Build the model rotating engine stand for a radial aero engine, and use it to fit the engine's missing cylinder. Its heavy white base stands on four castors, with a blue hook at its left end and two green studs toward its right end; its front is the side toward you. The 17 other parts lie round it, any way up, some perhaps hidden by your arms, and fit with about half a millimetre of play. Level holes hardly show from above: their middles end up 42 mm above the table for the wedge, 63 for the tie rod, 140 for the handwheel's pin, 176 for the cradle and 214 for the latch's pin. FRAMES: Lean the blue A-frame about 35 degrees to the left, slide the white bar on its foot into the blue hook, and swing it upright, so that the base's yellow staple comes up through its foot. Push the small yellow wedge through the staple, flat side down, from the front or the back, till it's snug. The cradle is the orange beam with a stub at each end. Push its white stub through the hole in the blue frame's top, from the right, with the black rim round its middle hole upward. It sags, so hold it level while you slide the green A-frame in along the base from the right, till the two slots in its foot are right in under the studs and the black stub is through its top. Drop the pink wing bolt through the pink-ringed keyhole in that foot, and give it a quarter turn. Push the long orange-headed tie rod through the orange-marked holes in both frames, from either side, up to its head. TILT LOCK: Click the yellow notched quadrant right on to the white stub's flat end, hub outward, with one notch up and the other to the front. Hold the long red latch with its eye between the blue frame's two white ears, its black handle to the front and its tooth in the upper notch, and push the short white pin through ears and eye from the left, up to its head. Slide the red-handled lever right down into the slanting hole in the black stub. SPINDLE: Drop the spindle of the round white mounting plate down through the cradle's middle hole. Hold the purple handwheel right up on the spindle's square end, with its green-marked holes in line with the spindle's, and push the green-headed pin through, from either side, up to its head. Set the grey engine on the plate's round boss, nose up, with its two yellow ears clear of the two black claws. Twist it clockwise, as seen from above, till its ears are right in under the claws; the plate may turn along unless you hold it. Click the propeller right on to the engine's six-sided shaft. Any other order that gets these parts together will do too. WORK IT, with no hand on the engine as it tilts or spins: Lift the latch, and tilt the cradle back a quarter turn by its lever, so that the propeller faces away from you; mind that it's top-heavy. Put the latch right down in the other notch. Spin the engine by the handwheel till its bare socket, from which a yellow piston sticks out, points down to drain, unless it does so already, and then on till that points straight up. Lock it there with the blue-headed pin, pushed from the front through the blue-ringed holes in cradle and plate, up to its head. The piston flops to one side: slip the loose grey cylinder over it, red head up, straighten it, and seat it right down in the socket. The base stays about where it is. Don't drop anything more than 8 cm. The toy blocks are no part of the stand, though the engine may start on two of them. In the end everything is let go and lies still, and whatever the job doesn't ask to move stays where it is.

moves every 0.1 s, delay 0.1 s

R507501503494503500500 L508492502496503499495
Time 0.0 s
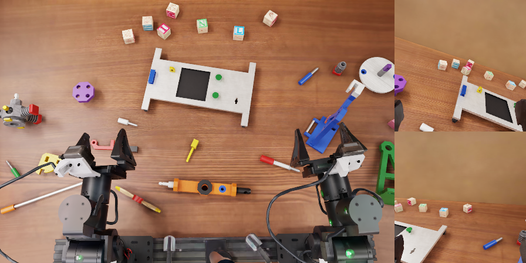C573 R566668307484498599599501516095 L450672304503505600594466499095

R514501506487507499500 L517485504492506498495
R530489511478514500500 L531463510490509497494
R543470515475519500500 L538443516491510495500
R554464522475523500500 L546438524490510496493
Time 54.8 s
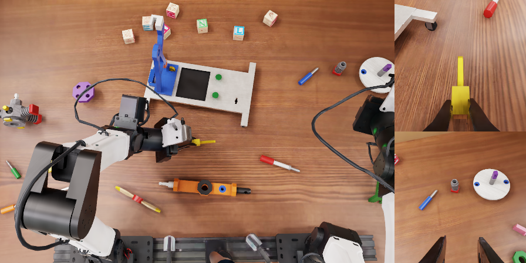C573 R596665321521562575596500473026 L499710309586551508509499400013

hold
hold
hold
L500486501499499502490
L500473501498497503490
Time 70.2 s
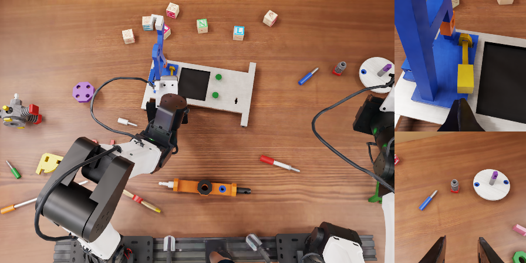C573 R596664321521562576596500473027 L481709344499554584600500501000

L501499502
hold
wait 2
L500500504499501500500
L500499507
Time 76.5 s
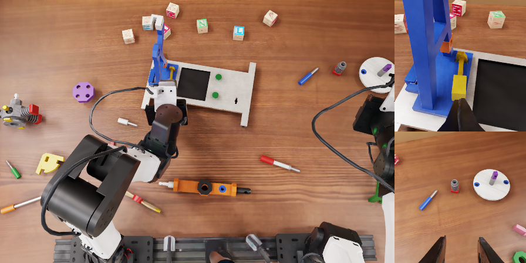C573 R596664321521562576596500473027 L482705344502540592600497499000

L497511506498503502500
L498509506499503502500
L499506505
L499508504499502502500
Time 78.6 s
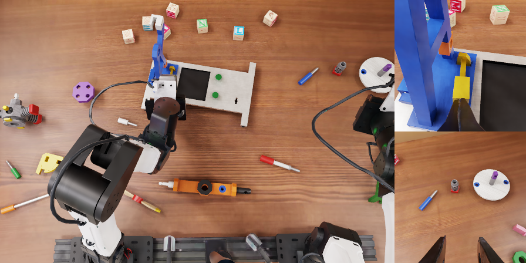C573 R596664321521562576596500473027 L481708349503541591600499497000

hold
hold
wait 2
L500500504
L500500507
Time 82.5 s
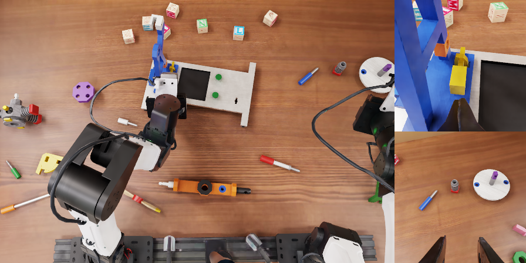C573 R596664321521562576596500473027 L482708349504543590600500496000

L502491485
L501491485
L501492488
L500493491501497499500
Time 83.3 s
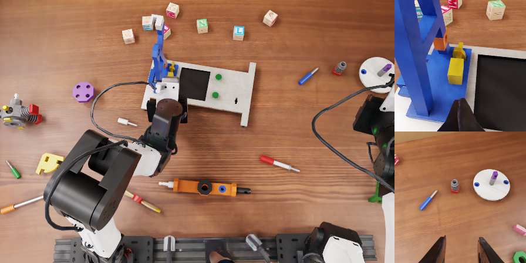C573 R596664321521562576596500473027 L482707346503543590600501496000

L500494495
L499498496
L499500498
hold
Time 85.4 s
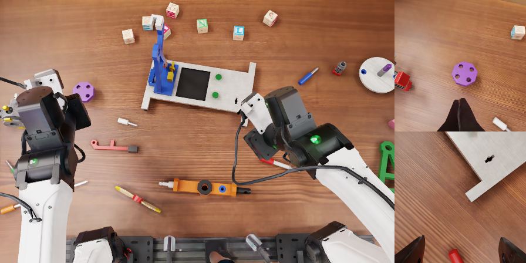C573 R531692308472590533566493575062 L425668320473562573594501534000

R449521451492463492500 L493479486501503499500
R455522448493464492500 L498485496502504500500
R459523447493465492500 L499489501502504500500
R468523453494470494500 L499491504502503500500
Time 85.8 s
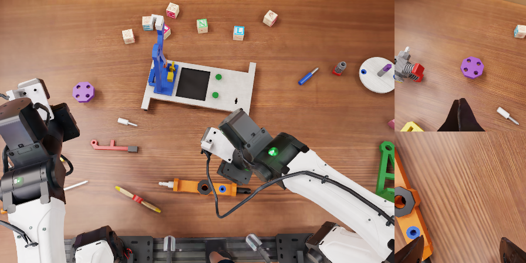C573 R515702289473595512528496596062 L423665315474562574594499534000

R474522459495474495500 L499492504
R482519473496482497500 L499492504
R487518481497487498500 L499492504
R494513489498493499500 L499494504
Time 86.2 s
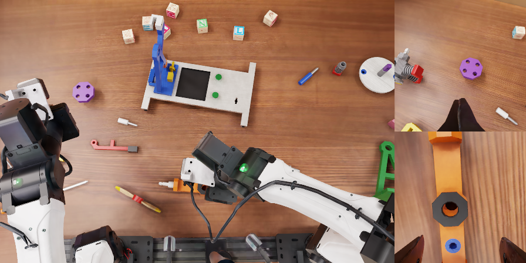C573 R509707282475597504512499599062 L423663316474561575594499533000

R497508491498495499500 L499497503
R500506491498496499500
R500506491498496499500
R500506491498496499500
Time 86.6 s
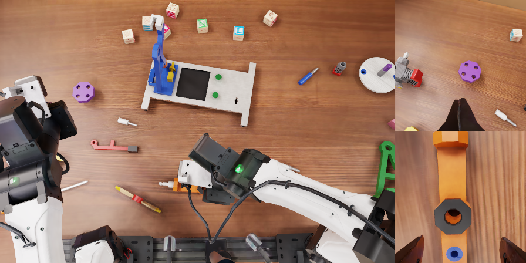C573 R508707282474597504511498599062 L423663316476561575595499532000

R501506491498497499500
R501506493498497499500
R502505495
R501503497
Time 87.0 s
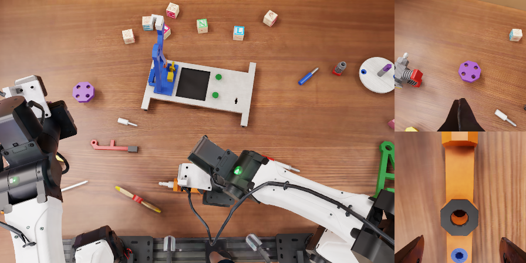C573 R508709280475597502508500600062 L423663316476561575595499532000

R501501498
hold
hold
hold
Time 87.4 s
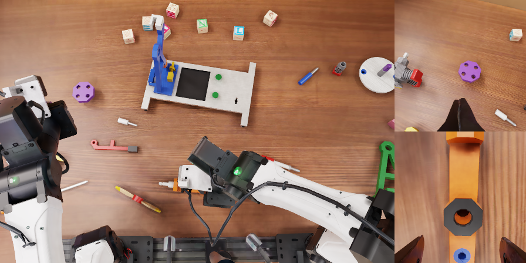C573 R509709280475597501507500600062 L423663316476561575595499532000

hold
R497508501
R494515501
R495518500
R497516499
R497513501
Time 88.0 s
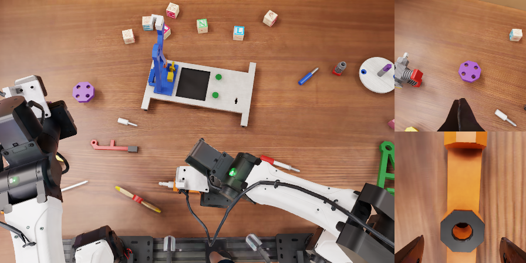C573 R506714280474597501506500600062 L423663316476561575595499532000

R498511501
R499511500
R500507500
R500507500
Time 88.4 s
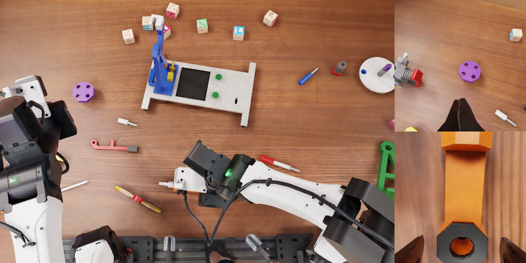C573 R505717280474597501505500600062 L423663316476561575595499532000

R499507501500503499500
R499509501500503499500
R500508501500503499500
R501505501500503499500
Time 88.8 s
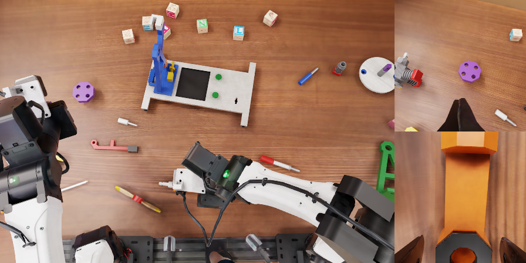C573 R505719280474597501505500600062 L423663316476561575595499532000

R502502502500503499500
R501501502500503499500
R501501502500503499500
R501501502500503499500
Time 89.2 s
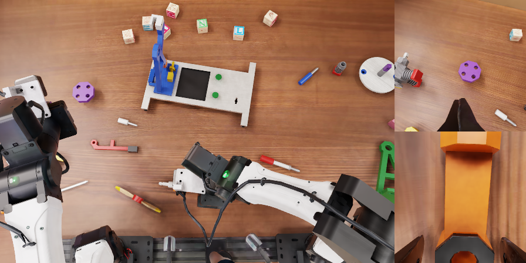C573 R505720280474597501505500600062 L423663316476561575595499532000

R501501502
R501500502
R501500502
hold
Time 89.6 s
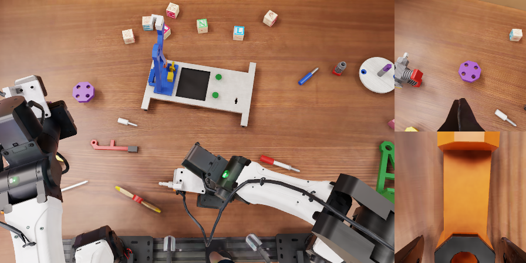C573 R505720280475597501507501600062 L423663316476561575595499532000

R500500501501500500463
R500500501501500500463
R500500501501500500483
R500500501500500500488
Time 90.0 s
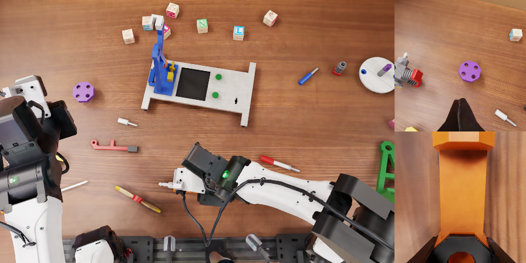C573 R505720280475597501507500600038 L423663316476561575595499532000

R500499501500500500488
R500500500500500500488
R501489500
R501478500
R499472501
R492466505503500503490
R487469509504500506490
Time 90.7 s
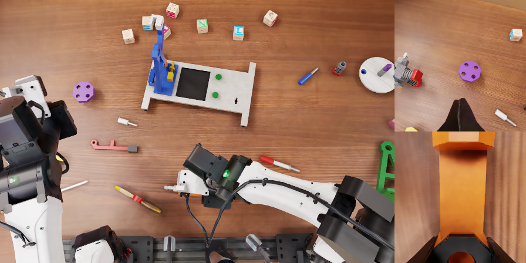C573 R508717278481598498508503600038 L423663316476561575595499532000

R487477508504500506490
R490483505503500505490
R491485505502500504490
R491485504502500505490
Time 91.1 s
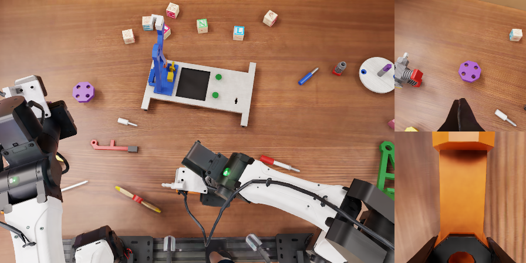C573 R507715279479598500508502600038 L423663316476561575595499532000

R491485505502500505490
R492487504502500504490
R494491503502500503490
R498496501
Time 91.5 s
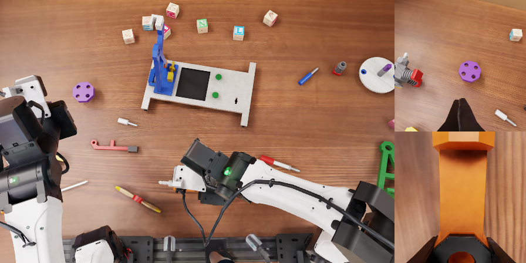C573 R505712280476597502508500600038 L423663316476561575595499532000

hold
hold
hold
R499492505497505503490 L510498506501504499514
R498484512495511506490 L520496512503508497509
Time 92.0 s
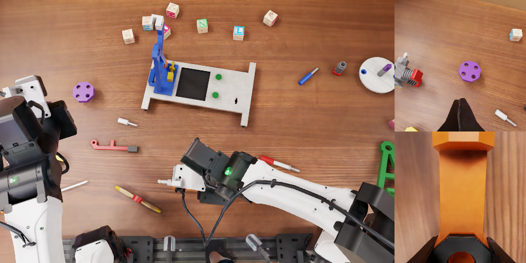C573 R505711280476597502508500600038 L423663316476561575595499532003

R492475529495522515490 L538494521505514494511
R488471544496531522490 L555491528507520491505
R489469553497535528490 L568490529507524489511
R492469555497535531490 L574490526507525487508
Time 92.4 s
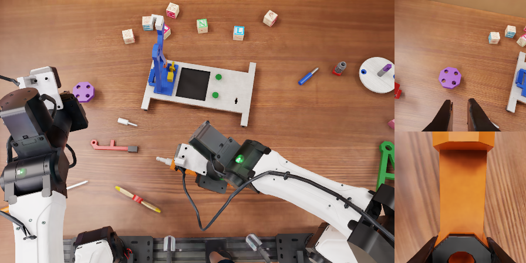C573 R502702294458590511534504594038 L436661324492558581599493515018

R499469553497533532490 L578490521506526486511
R507474546496530532490 L580490515505526485508
R512474542497526532490 L581489509503526485510
R514470541499523533490 L582489503502527485507
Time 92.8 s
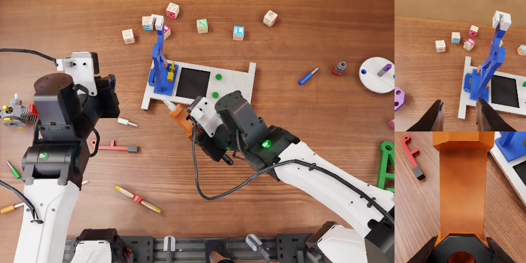C573 R500688315434566536560517578038 L459658331520552583597481488032

R514465537502518533490 L579489497502526485500
R513463533504514533490 L576490492501525486500
R506470521504509529490 L565492489500522488500
R499478513503506525490 L556493488499519490500
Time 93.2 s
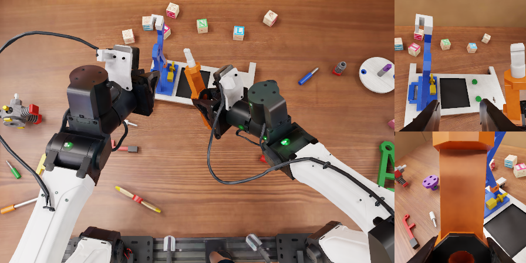C573 R501669329423529557564531571038 L482655331547545576588470464035

R493497504499503517490 L542494489499515492500
R491514502495502511490 L533494490499512493500
R495525500492502504490 L521495493499508495500
R498525499493501501490 L515496494500505496500
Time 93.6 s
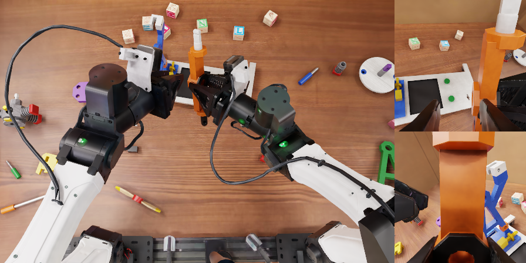C573 R498663331420513559558539571038 L491654329557543570582465455035

R502519500495502499490 L511497496500504497500
R502519501496502499490 L511498495500504498500
R502519501496502498490 L510499495500504498500
R502519501497501498490 L510499495500504498500
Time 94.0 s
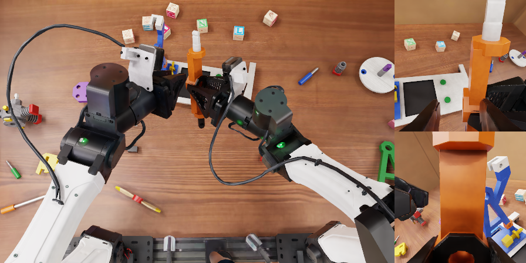C573 R498664331420513559558541570038 L492653329558542570581464454035

R502516500497501498490 L507499497500503499500
R501509500 L504501498
R501502501 L502501499
R500501501
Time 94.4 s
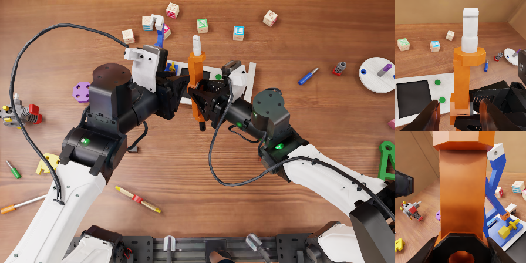C573 R499668331421516559560542568038 L493653328560541568580463452035

hold
hold
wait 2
L505505506499499500500
L509508512
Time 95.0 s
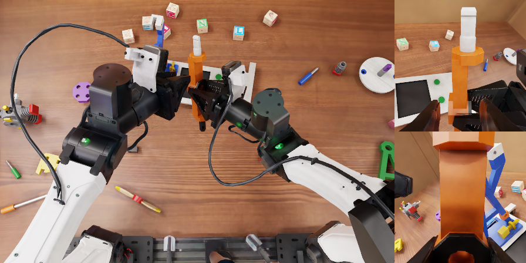C573 R499668331421516559560542568038 L494653329561541568579463451035

L507509511
L504506511499497500500
L504502511500496500500
L504503512500496500500
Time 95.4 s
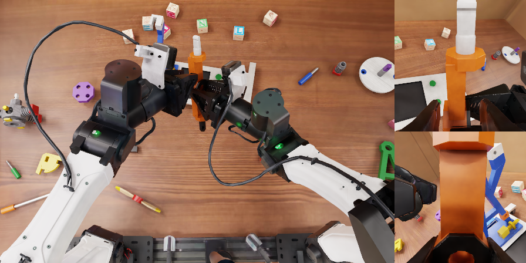C573 R499668331421516559560542568038 L498657331562542566578461451035

L503502512500496500500
L501500511500496500500
L501499510501497500500
L500498508501497500500
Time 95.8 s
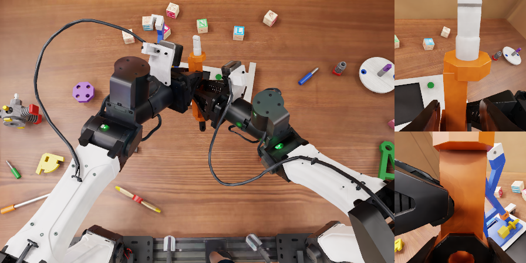C573 R499668331421516559560542568038 L500658334562542566578461452035

L500499508501497501500
L501499509501497501500
L500498509501497501500
L498498507501497501500
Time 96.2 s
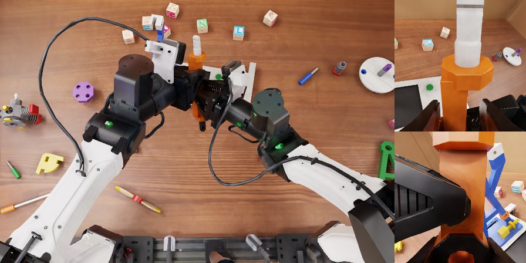C573 R499668331421516559560542568038 L502660335562543565578461452035

L497496506502497500500
L497496505502497500500
L496497504501497501500
L496499503500497501500
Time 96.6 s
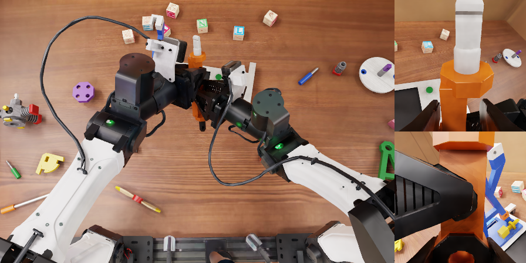C573 R499668331421516559560542568038 L502659336562542566578461451035

L497499503
L498499502
L498499501
L499500501
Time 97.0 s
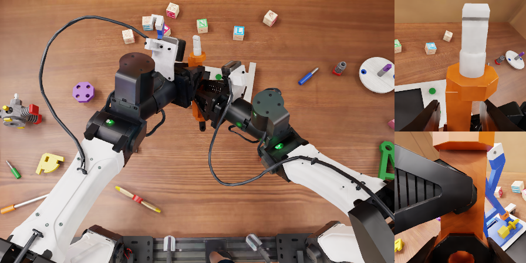C573 R499668331421516559560542568038 L501658336560542568580462453035

hold
hold
L499500500500500500471
L499501500500500499471
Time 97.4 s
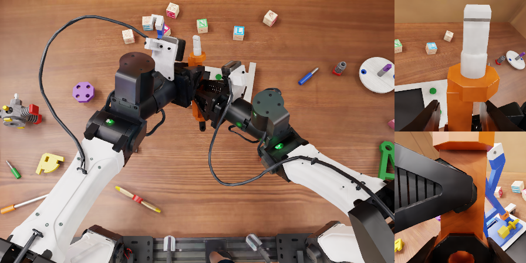C573 R499668331421516559560542568038 L501658336560542568580462453018

L499501500500500499488
L499501500500500499491
L499501500500500500491
L499501500500500500491
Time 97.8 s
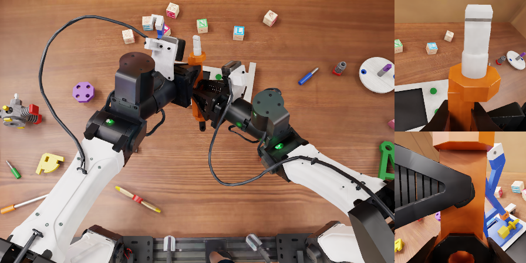C573 R499668331421516559560542568038 L501659337560542568580462453016

R500500500500500500514
R500500500500500500512
R500500500500500500508
hold
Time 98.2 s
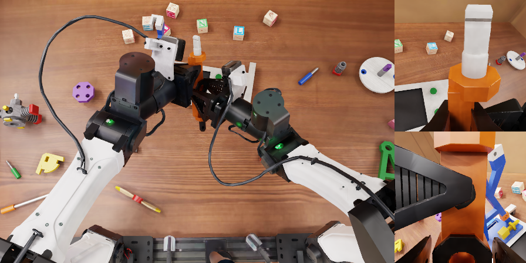C573 R499668331421516559560542568050 L501658337560542568580462453016

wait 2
R507500495
R513500491
R513500491
R514496490
R515497491
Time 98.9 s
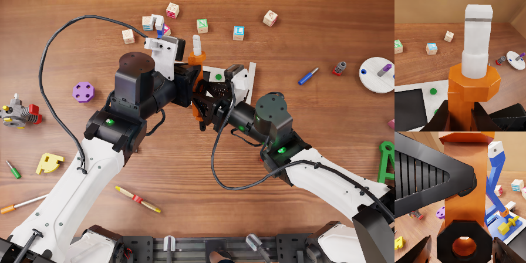C573 R501668329421516559560542568050 L501658337560542568580462453016

R516497490
R513498491
R512499492
R512499493
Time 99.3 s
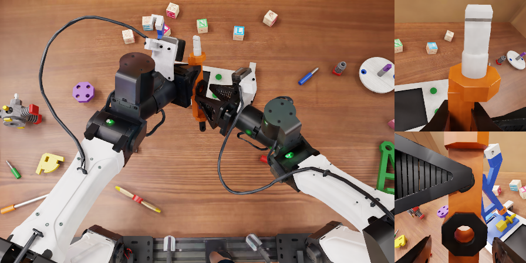C573 R504667326421515560560542568050 L501659336560542568580462453016

R512500493
R511499492
R509500494
R507500496
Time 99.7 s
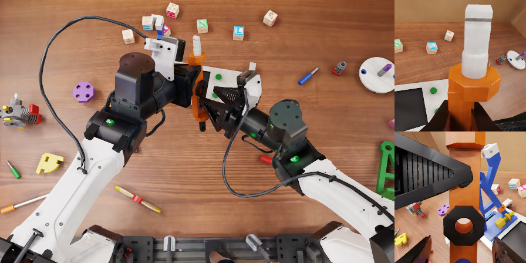C573 R506667325421515560560542568050 L501659336560542568580462453016

R506501497
R505502497
R505501498
R505501498
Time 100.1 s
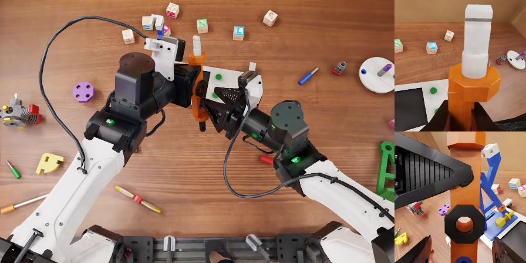C573 R507667324421515559560543568050 L501659336560542568580462453016

R504500498
R502501498
hold
hold
